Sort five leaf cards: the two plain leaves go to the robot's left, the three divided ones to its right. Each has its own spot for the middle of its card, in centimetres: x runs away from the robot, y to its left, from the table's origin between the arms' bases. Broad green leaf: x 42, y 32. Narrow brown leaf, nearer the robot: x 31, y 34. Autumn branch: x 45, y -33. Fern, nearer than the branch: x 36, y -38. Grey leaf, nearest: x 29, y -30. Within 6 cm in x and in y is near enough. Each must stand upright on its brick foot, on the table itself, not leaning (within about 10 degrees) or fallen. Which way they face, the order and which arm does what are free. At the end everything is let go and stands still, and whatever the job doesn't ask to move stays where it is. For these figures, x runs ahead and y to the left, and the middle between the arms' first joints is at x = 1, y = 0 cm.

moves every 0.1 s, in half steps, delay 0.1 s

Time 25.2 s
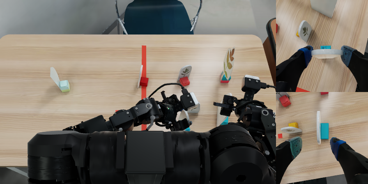C563 R576689338509581557598503481045e581644254 L541700331567571522532499405046e457664298

L500480506
L495498504
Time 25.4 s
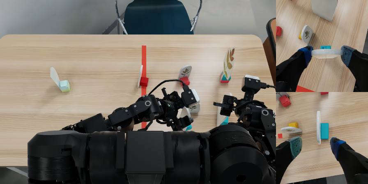C563 R576689338509581557598503481045e581644254 L542696332568570523532500405046e456663298

L495498504
L495498504
L497498505
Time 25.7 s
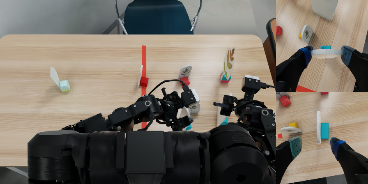C563 R576689338509581557598503481045e581644254 L542696332568570523532500405046e456663298

L497498505
hold
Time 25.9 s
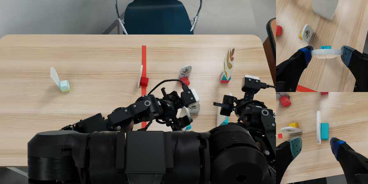C563 R576689338509581557598503481045e581644254 L541696332568570523532500405046e456663298

hold
hold
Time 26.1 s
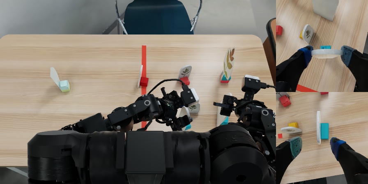C563 R576689338509581557598503481045e581644254 L541696332568570523532500405046e456663298

hold
R471498515498498501500 L468496505500492500490
R443494532 L436492510500486500490
R406496555496490501500 L397494518498474501490
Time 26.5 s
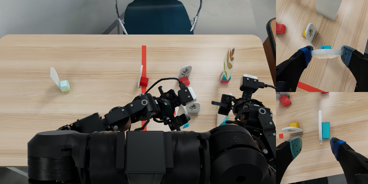C563 R573689339509582556598503480045e581646257 L537695334567570526536501407046e453663298

R386502567494486502500 L377494515498466501490
R376508574494482502500e453564616 L362492520500456500490
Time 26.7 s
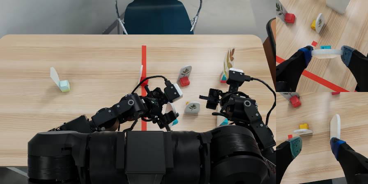C563 R563689345507584554599503483045e581649266 L526694336563570533545501411046e445662294

R374516575493482504500e426568609 L363490517499452498490
R367520571492482507500 L363494517499446498490e433472422
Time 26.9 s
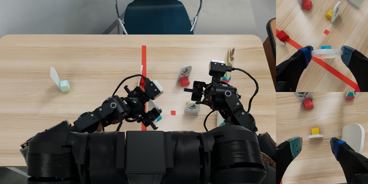C563 R552690352504585552599503489045e576655277 L511693339557570543560501420046e435659288

R370516569490482503500 L361500518499442498490e446470422
R373520573490482503500 L361506518498440499490
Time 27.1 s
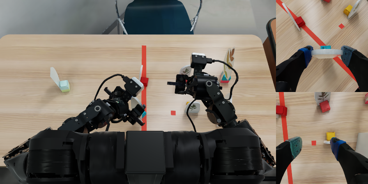C563 R539693359499587550600504495045e568660288 L497692342547570554575501433046e429656281

R377522578492484502500e391508589 L358510521498438501490
R386526573492486500500e389496575 L360512520500440500490
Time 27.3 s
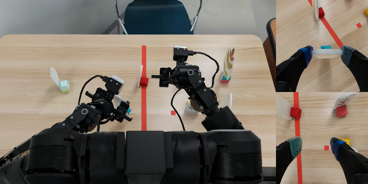C563 R526695366495588546600506500045e559661297 L482693344535570563588500452046e424652275

R389530568492488502500 L358516521498440501490
R418526555496494499500 L354522522499440502490
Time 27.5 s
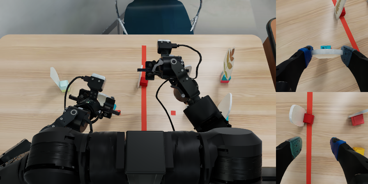C563 R515697373492589544600507505045e548660304 L468693347521569569596499471046e421649271

R441522540496496499500 L352522523499440502490e506502469
R470514519 L354526520497446503490e514510475
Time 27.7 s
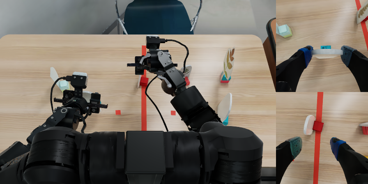C563 R507699379491590543600507506045e541658309 L454694350506569573600500492046e421648268

R489504505 L356528520498448501490
L365532517498458499490
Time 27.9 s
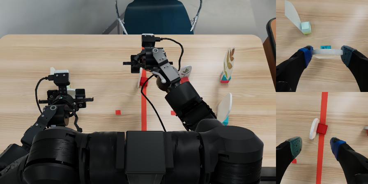C563 R505700380491590542600507507045e538656311 L439696353492569572599501510046e421648266

L378532517498466501490
Re511494507 L416534512498478501490
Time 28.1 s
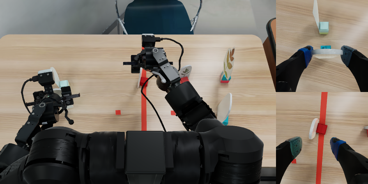C563 R505701380491590542600507507045e538656311 L426699354482570570597501524046e422649266

Re511494509 L450532508500486500490
R507500502 L482532501499494498490
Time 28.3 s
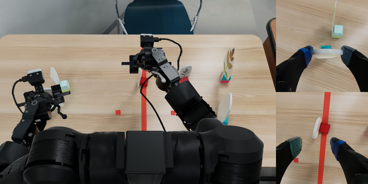C563 R503700380489590542599508508045e538656312 L418701355477569568595501531046e423650268

R507502502 L496526499
L504518499498500499528
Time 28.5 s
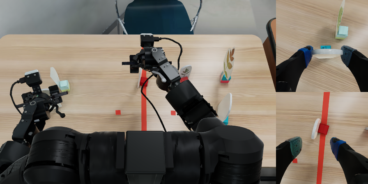C563 R504700380490590542599507508045e539655312 L416703356476569568594501533046e423651268

L504512499498500499528
L502506499500502500524e510508497
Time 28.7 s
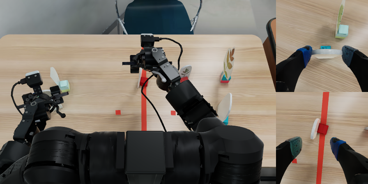C563 R504700380491590542599507508045e539655312 L416704356476570568594500533059e424652269

L503508497500502500505e509508495
L503508495
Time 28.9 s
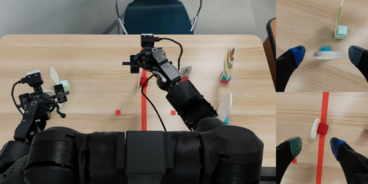C563 R504700380491590542599507508045e539655312 L417704357477569569595500532073e424652269

L502510493
L502508493
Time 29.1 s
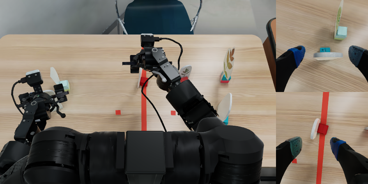C563 R504700380490590542599507508045e539655312 L416704357477569569595500532073e425652269

L501506496
hold
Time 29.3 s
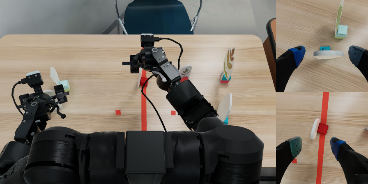C563 R504700380490590542599507508045e539655312 L417705356477569568595500532073e425653268

hold
hold
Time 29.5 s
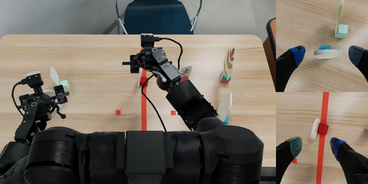C563 R504700380490590542599507508045e539655313 L417705356477569568595500532073e425653268

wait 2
R490522515 L501476498
R482546530 L503452495
R478558517 L508428483
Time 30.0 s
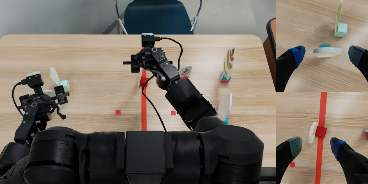C563 R504703383492590543600506507045e537654314 L417703355477570568595500532073e424652267

R488556503 L512420469
R495536497498500501460 L518438461
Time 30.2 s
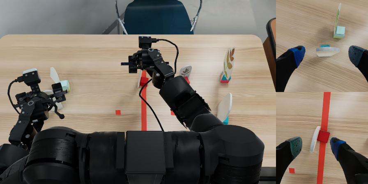C563 R503709385492590543600506507045e533652315 L417696353476569568594500533073e422648265

R493512496498500501460 L518458461
R489498499501498502468 L512482476e509500474
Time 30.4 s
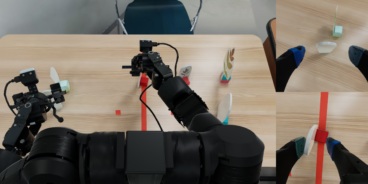C563 R503712385492590542600506506022e532651315 L419691349476569568595500532073e420645261

R489496499500498500488 L506492492e513512488
R491500498498498501495 L504496501
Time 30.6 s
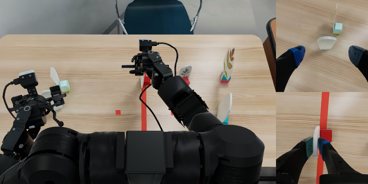C563 R503712385492590542600506507005e532651316 L419690347476570568595501532073e421645259

R491498498501498502495 L503494503
R494482500500498500495 L503494503
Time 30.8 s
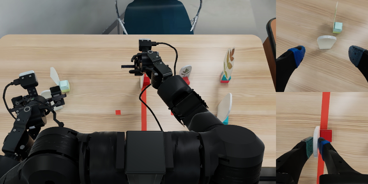C563 R502712385492590542600506507005e532651316 L419690346476570568595501532073e421645258

R498468499e524498505 L503494503
R505454503e534496509 L503496503e512514499
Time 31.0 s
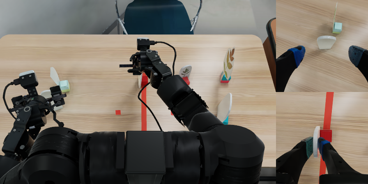C563 R501710384490590542599507508005e532651316 L419689347477570568595501532073e422646258

R507442504 Le514516498
R501460504
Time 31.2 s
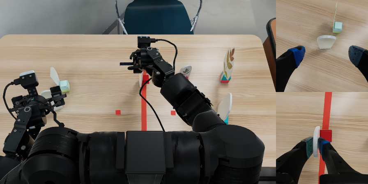C563 R501705384491591541600506507005e535650317 L420690346477570567595501532073e422646258

R501484504 L499496502
R504502501
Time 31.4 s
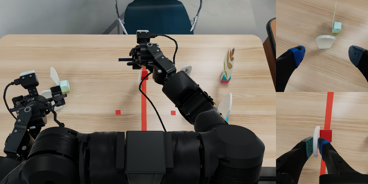C563 R500701385490590542599507508005e536650317 L420689346477570568595500532073e423647258

R506504500
R506504498
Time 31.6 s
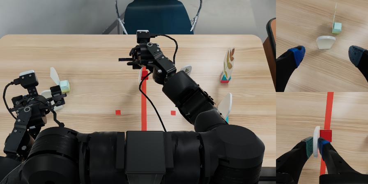C563 R501701385490590542599507508005e537650317 L420689347477570568595500532073e423647258

R503504497
R504502499
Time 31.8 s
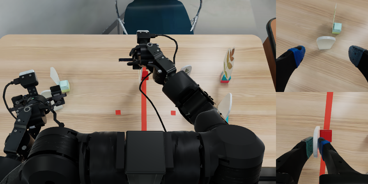C563 R501701385491590542599506508005e537650317 L420689347477570568595501532073e423647258

hold
hold
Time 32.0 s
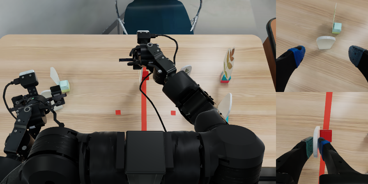C563 R501702385491590542600506508005e537650317 L420689347477570568595500532073e423647258

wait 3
R528486490
R555470480
R590450473
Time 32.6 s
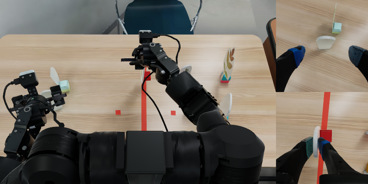C563 R505700383491591541600506507005e541651317 L420689347477570568595500532073e423647258

R604438465
R618432463
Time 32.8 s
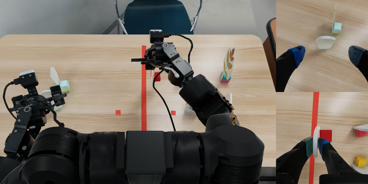C563 R515695380492591541600505508005e551652314 L420689347477570568595500532073e423647258

R621430464
R621434464e592482446
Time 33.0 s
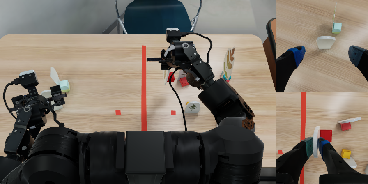C563 R528689376492591541600506507005e562651310 L420689347477570568595500532073e423647258

R625438463e587474441
R628444468502512501495
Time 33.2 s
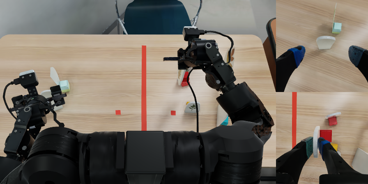C563 R540683372491591541600506507005e572649305 L420689347477570568595500532073e423647258

R635444477504524499495
R635446483502540499495
